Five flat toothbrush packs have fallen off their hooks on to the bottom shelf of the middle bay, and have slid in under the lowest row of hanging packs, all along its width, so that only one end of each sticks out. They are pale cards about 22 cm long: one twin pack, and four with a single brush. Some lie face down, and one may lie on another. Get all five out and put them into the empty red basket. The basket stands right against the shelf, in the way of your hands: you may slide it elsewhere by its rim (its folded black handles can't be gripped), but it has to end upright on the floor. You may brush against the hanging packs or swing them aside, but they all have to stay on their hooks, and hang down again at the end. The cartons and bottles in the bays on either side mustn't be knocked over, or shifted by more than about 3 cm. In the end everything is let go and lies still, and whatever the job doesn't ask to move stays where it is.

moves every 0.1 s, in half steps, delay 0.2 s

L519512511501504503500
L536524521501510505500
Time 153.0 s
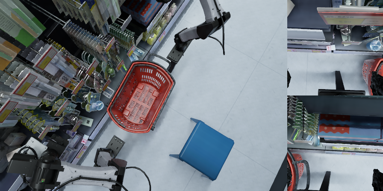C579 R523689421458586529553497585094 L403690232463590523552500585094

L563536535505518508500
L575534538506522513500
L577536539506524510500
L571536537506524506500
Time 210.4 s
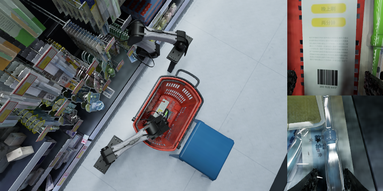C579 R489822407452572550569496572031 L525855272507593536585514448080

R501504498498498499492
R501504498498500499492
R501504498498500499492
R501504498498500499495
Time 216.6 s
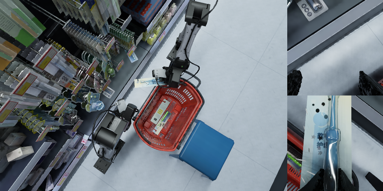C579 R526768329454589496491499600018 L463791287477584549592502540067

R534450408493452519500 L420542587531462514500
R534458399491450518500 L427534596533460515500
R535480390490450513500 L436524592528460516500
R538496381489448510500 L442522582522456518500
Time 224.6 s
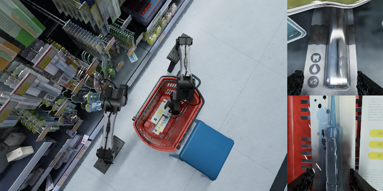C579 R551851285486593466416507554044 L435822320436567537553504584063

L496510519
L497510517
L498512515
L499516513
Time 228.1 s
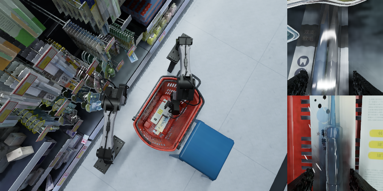C579 R551851285486593466416507554044 L434825322436566539554503584053

L492494505
L496494507502504497495
L497496505501504498495
L497496505501502498492
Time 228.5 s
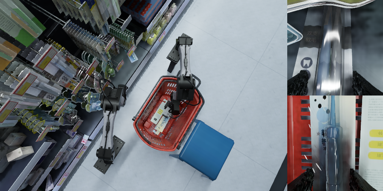C579 R551851285486593466416507554044 L433825322436566539554503584053

L495496504501502498492
L495496504501502498492
L496496502501502498492
L496496502501502498495
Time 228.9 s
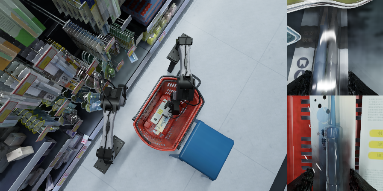C579 R551851285486593466416507554044 L433825322436566540555503583043

L496496502501502498495
L495496504501502498506
L496496502
L496496502
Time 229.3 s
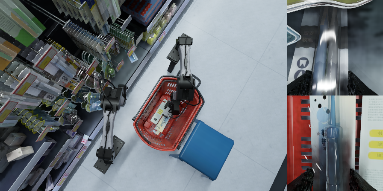C579 R551851285486593466416507554044 L433825322436566540555503583043

L496496502
L496496502
L496496502
L496496502
L497496505
L499496506
L501496505
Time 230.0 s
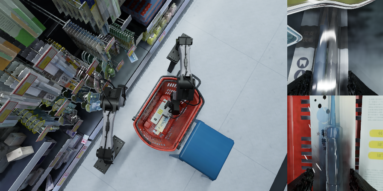C579 R551851285486593466416507554044 L432825322437566540555503583043

L501496505
L501496505
L503496507501500498514
L503496507501500498512
L501496505501500498507
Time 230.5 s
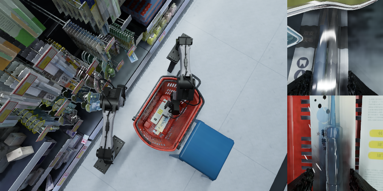C579 R551851285486593466416507554044 L432825322437566540555502583045

L502496504
L502496504
L502496504
L502490504
L502484504
L495486504
L490486506
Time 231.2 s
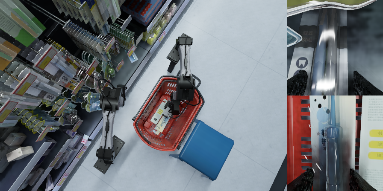C579 R551851285486593466416507554044 L432825322437567540556502583055

L489486510
L496484511
L501484514
L501484514
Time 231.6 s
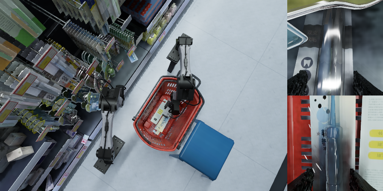C579 R551851285486593466416507554044 L431825320438568539555503583055

L501484514
L502484515
L501484514
L501484514
L501484514
L502484515
L502484515
L501484514
L501484514
L501486514
L501484514
L501484514
L501484514
L501484514
L501484514
L502486513
L501490510
L500494507
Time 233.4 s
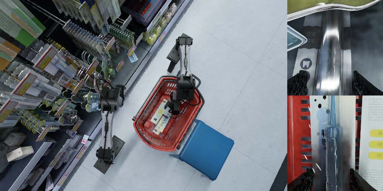C579 R551851285486593466416507554044 L431824321438568539555502583055

L501496505
L501496505
L500496504
L501496505
L501496505503500502495
L501496505503500502495
L501496505503500502492
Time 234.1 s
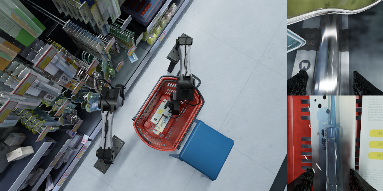C579 R551851285486593466416507554044 L431823322438568540556502583054

L501496505503500502492
L501496505503500502492
L500496504503500502492
L500496504503498502492
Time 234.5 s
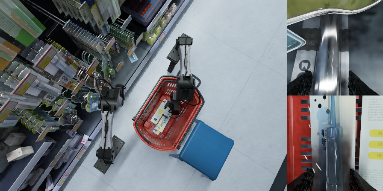C579 R551851285486593466416507554044 L431823322438568540556502583043

L498496503502498501492
L498496503502498501492
L498498503502498501492
L499498502502498501492
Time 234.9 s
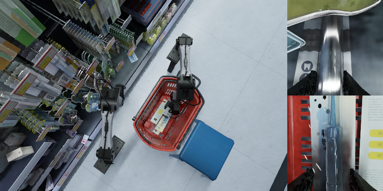C579 R551851285486593466416507554044 L431823322438568540556502583032

L499498502502498501495
L499498502502498501506
L498498503
L498498503
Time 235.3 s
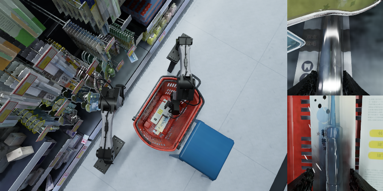C579 R551851285486593466416507554044 L431823322438568540556502583032

L498498503
hold
L498498503
L499498502
L498498503
L498498503
L499498502
L499498502
L498498503
L496498502
L496498502
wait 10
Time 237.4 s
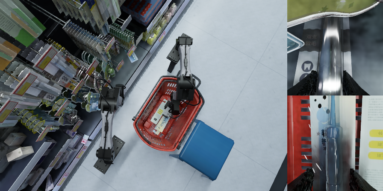C579 R551851285486593466416507554044 L431823322438567540556502583032

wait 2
R500474500
R500448500
R496408502500502500500
R493366484495506501500
R488338474490512501500 L513490494494500494500
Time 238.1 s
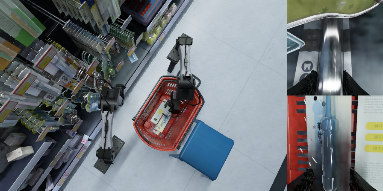C579 R551850290486594469416505554044 L430823322438567540555501583032

R480330479492520502500 L523480488489500487500
R473338510499530502500 L549482476485502482500
R468350534505536503500 L572488466484504476500
R466358554508542502500 L588494450482504475500
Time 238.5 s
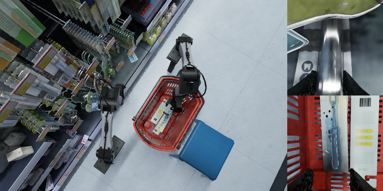C579 R550827287485592465418508557044 L431822322438569538554502584032

R460360563511546502500 L591500440479504476500
R455362571511550502500 L588496431479502476500
R449364579512552503500 L583496424477500477500
R447372594515556502500 L577494413475502476500
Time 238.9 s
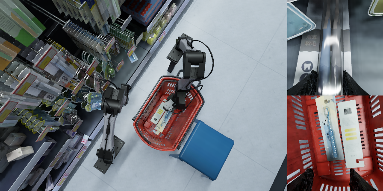C579 R547804291479592467429508570044 L443818319445575537556500583032

R444378606516558500500 L575492409472502476500
R441392623518560501500 L570486406470504475500
R436400634518560501500 L568482405470506475500
R429426646520562502500 L563476402469508474500
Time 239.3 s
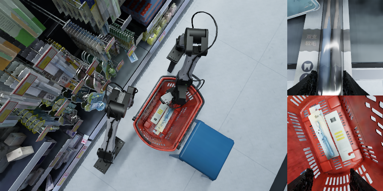C579 R540782298472592472448510585044 L455813312452581534557499582032

R426446652520560502500 L560472403466510475500
R425476658520560502500 L554464404466514475500
R428494657518558501500 L550456404465516477500
R432518650517558503500 L546444407466524480500
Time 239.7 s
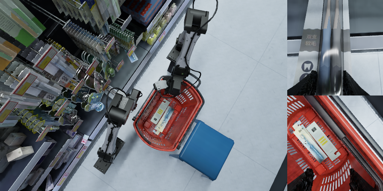C579 R531770312466592482472508596044 L463808305460586531560499580032

R437532642514556504500 L546434411467528485500
R443552631511554504500 L547420416470538492500
R446564622508552507500 L546412418473546498500
R446576610504552509500 L548410419479552504500
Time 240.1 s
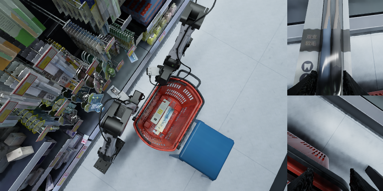C579 R519774338465593503506499600044 L472793298471591530568497574032

R449582605503550511500 L545412420482556510500
R448580595501548514500 L547422421485558514500
R443576587500548519500 L545432424488558516500
R439574583503546523500 L546444427491556518500
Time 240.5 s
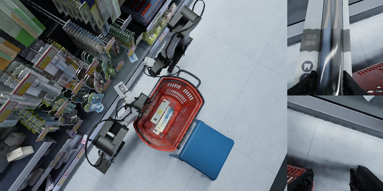C579 R514788358469593519533492594044 L483774294480590538583495556032

R435572582505546526500 L548452431495556520500
R430560579511546532500 L552460436498556520500
R419550573514544539500 L560462442501556517500
R409534560519542542500 L566466451503554514500
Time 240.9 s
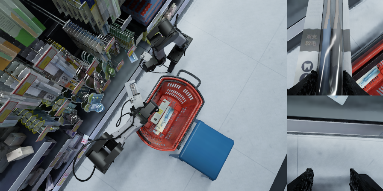C579 R509803373473591530556489582044 L494761287488588547595497530032

R407524559524542542500 L576468459506554510500
R416516555529542538500 L584476464507556509500
R429512558531542535500 L592482466506558506500
R447506557533538527500 L597508469501558505500
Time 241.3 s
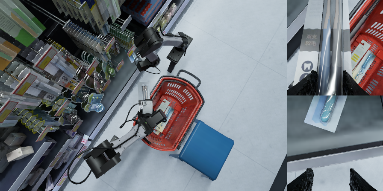C579 R497812380466584543572494569044 L506756280497585553600501504032

R464504557534536520500 L606530475498558503500
R479500555533530515500 L599580482489554507500
R494500553533528508500 L587622482479552511500
R513496549526520499500 L566648486474544512500
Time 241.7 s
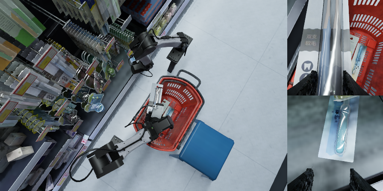C579 R484815383460572556583502556044 L518756276507583555598506479032

R519492542521514496500 L557652490472540509500
R527490537517510494500 L544656489470534508500
R526492531514508492500 L533656492472530509500
R527494530514508492500 L530640501477524503500
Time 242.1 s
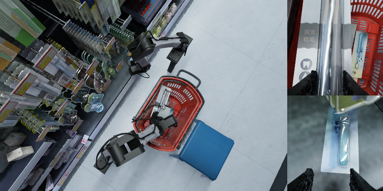C579 R481816386461567564586502550044 L525777275506589546592514462032

R525496529512506491500 L532628505481520500500
R525496529512506491500 L528618503483518497500
R523496528512506491500 L525614501485516498500
R523496528512506491500 L517610499486514496500
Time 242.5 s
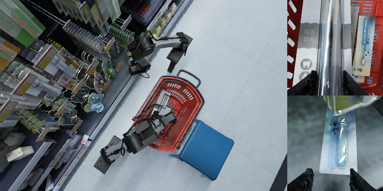C579 R481816386461566564587502550044 L526797277502592538587517454032

R523496528512506491500 L514608497488512497500
R523496528512506491500 L510602492489510496500
R523494528512506491500 L510598487489510496500
R521496524511506493500 L506592482490508494500
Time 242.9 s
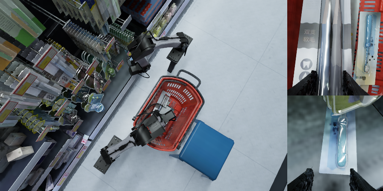C579 R482815387462566565587502550044 L528812279501593536586518452032

R516496516508504495500 L503590476491508492500
R512498512507502497500 L498588468491506492500
R511498509505502496500 L492588463492506493500
R509498508 L487588455491506495500
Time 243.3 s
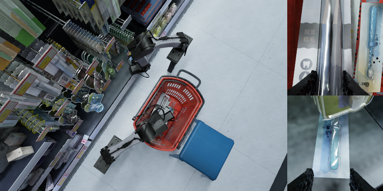C579 R483815389464565567588499548044 L527823279501593536585517451032

R509500508 L480590451490506497500
R508498507 L478590447489504498500
R506498506 L480588448490504497500
R506498506 L480578451490502497500
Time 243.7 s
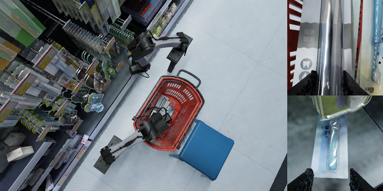C579 R484815389465565568588498548044 L525834276503593536585517450032

R506498506 L478572452489502498500
R506498506 L473568451487504502500
R506498506 L470564449486504503500
R504498505 L469554451484504504531
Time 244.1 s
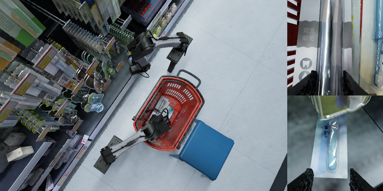C579 R484815389465565568588497548044 L526841274506592538585515450032

R502498504 L468546453484504504531
L472540458484504504517
L475536460485504502500
L475536460485504502500
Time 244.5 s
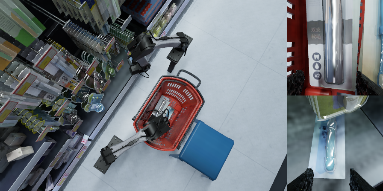C579 R484815390466564569588496547044 L525844273505592538586516451062

L475536460485504502500
L475536460485504502500
L475536460485504502500
L478530463486504503500
L489518472490504501500
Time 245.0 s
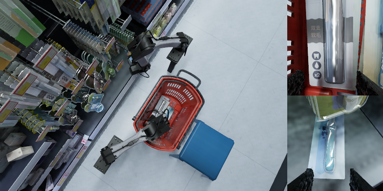C579 R484815390466564569588496547044 L524845272505593537585516450062

L498506485494504499500
L499502490
L496502491
L496502491
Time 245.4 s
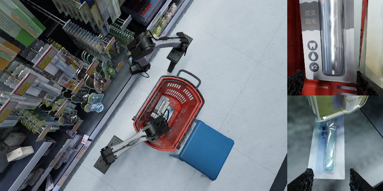C579 R484815390466564569588496547044 L522848269504594534585514449062

L495502492
L493502491
L495502492
L495502492
L493502491
L495502492
L493502491
L493502491
L493502491
L493502491
L493502491
L495502492
hold
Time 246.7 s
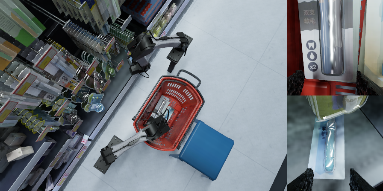C579 R484815390466564569588496547044 L522848269505594533585514449062

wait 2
R497504505
R493508508
R492508509
R490512508
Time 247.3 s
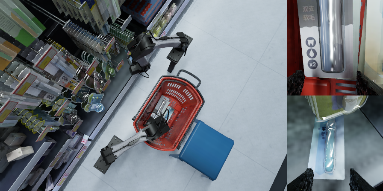C579 R484815390466564569588496547044 L522848268505595532585513448062

R489514507
R486514503
R484512504498494503500
R482512503498494503500
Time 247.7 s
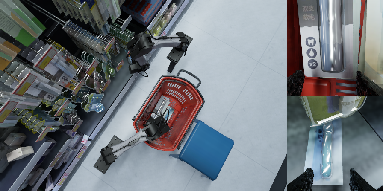C579 R484816392468564570589495545044 L521848268505595532585513448062

R483512501498494503500
R483514501
R480516502498496503500
R481514500498496503500
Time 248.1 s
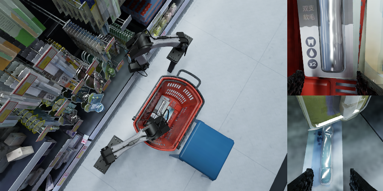C579 R483817394468564570589495546044 L521848268505595532585513448062

R483516501498496503500
R485516502498496503500
R486516501498496503500
R484516500498496503500
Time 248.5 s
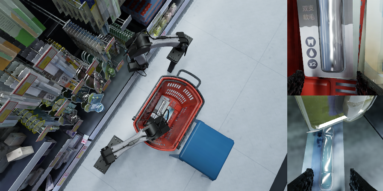C579 R482819395468563571589494545044 L521848268505595532584513448062

R485518498495494504500
R485516498495494504500
R488518497496494502500
R486520496496496502500
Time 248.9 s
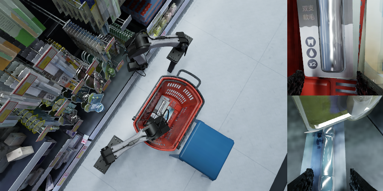C579 R481821396468563571589494545044 L521848268505595532584513448062

R485520494495496504500
R488522493495496504500
R490522494495494504500
R491520492496494502500
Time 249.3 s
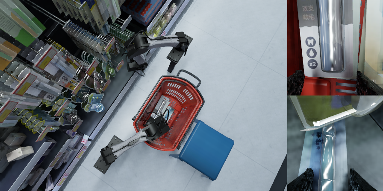C579 R481823397468563571589494545044 L521848268505595532584513448062

R491522492496496502500
R500500500500500500500
R500500500
hold
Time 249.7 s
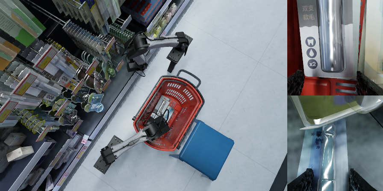C579 R480824397467561572589495545044 L521848268505595532584513448062

hold
R501502498498498499495
R501500498498498499495
R499500497498498499492
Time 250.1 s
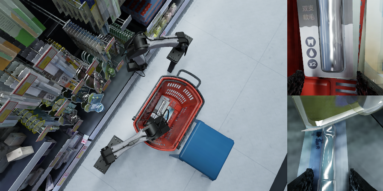C579 R479824398467561572589495545044 L521848268505595532584513448062

R500502496498498499492
R499500497497498501492
R502500497498498499492
R500502496498498499492
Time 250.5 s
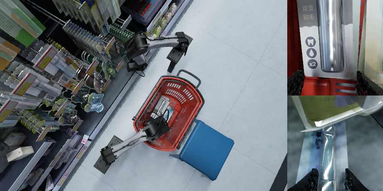C579 R480824398467561572589495545032 L521848268505595532584513448062

R498500496497498501492
R499500497498498499492
R500502496498498499492
R498500496497498501492
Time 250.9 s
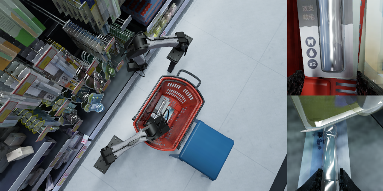C579 R480824398467561572589495545022 L521848268505595532584513448062

R502502497498498499495
R502502497498498499495
R500500496497498501506
R500502496
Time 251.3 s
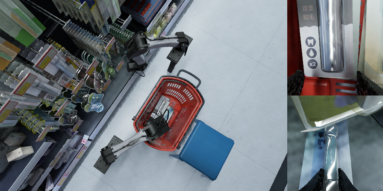C579 R480824398467561572589495545018 L521848268505595532584513448062

R499502497
R498500496
R499500495
R498500496
R496500495
R498500496
R496500495
R496500495
R496500495
R498500496
R498500496
R496500495
R496500495
R496500495
R496500495
R496500495
R496500495
R496500495
R498502496
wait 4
R506486490491498495500 L502476501
R510472483485496491500 L502454501
R525466461479490488500 L506416501501494498500
R533464441476484486500 L524380510503490495500
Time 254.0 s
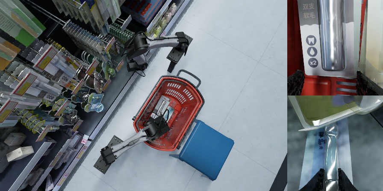C579 R480824397467562571589495545018 L520848267504595531584514448062

R544470431477482484500 L536350517506484490500
R550474423477480484500 L527342514508476491500
R552474424477480484500 L501346503505468496500
R556472426478482482500 L479352497504462500500
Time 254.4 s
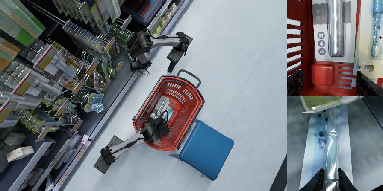C579 R487819391467572561585494553018 L521832266506595532586512450062

R557470427479480481500 L463354496505456503500
R557466427481480482500 L455354497507454504500
R558462430482480483500 L448354497507452504500
R558458434485480482500 L440354495509452505500
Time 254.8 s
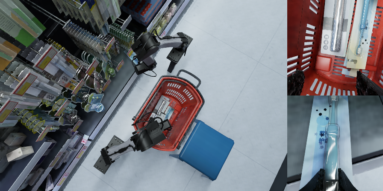C579 R494814379465580549576494564018 L522809265506594534593508463062

R554452437487478483500 L428358497509452505500
R552448440489478484500 L416362497510452506500
R550442444493476484500 L400368501509452508500
R551438446497474486500 L388374505511452509500
